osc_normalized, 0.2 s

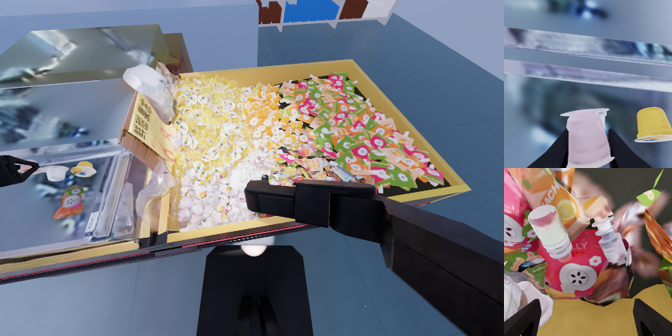R 409 -45 77, -12 -27 -96, -10 -96 28, 70. L 426 620 377, 65 18 -73, 28 -96 2, 29. Base. Camera 216 25 747, 50 0 -87, 1 -100 1

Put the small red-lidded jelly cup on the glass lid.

[0.001, -0.002, -0.001, 0.000, 0.000, 0.000, -0.39, -0.022, 0.283, -0.075, -0.053, 0.171, 0.032, 0.50, 0.000, 0.000, 0.002]
